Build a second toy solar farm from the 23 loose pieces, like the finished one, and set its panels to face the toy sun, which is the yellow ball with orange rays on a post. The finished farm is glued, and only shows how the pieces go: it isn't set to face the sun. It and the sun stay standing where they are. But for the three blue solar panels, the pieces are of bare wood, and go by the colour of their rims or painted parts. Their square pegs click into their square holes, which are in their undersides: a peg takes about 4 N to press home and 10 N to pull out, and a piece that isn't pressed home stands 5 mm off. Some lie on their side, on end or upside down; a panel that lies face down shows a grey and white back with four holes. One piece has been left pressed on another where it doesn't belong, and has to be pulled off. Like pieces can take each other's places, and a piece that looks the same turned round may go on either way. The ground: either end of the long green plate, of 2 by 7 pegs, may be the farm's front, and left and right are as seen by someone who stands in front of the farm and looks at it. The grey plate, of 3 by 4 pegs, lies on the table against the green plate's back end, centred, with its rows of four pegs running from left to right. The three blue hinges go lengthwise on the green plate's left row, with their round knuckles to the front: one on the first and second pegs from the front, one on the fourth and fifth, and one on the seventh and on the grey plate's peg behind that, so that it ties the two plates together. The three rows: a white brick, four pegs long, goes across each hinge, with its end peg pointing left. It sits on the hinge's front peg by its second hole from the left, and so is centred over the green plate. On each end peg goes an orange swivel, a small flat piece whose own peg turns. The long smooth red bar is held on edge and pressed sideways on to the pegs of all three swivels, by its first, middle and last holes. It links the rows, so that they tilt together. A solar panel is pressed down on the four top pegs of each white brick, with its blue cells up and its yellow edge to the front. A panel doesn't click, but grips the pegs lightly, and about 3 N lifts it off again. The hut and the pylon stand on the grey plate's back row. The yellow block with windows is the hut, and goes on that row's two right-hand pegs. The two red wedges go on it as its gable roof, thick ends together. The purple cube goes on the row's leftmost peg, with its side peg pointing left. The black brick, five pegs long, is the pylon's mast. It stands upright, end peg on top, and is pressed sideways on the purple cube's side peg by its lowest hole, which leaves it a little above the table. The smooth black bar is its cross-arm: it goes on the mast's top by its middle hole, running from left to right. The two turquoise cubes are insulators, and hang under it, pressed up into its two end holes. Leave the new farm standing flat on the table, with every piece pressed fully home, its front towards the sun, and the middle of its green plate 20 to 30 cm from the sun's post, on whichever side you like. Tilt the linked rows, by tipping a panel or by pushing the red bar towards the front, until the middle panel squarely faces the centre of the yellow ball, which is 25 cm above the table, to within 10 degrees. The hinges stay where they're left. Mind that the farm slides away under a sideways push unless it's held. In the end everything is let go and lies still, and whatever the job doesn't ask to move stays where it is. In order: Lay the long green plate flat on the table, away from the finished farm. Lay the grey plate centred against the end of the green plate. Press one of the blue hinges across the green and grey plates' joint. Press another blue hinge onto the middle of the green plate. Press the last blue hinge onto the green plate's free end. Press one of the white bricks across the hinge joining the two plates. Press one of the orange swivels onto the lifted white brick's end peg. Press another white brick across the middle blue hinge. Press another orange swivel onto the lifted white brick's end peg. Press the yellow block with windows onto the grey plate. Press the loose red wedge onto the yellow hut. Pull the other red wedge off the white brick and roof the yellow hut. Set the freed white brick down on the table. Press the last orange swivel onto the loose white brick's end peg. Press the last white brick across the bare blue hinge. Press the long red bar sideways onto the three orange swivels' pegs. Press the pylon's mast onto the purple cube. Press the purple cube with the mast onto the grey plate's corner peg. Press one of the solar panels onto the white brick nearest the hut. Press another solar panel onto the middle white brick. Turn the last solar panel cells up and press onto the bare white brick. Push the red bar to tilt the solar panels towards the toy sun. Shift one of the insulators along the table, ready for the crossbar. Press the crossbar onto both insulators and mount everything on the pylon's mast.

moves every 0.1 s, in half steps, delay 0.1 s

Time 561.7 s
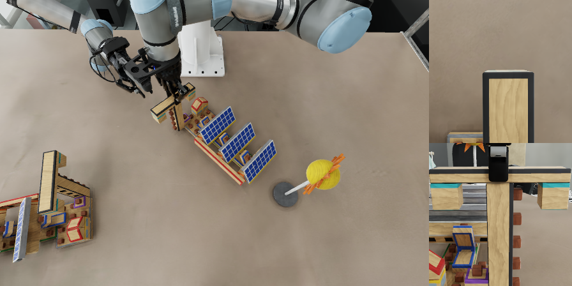C564 R443654374566532432428499430031 L472633352500600500428500569032

L499490498
L496490497
L496492497
L497496499
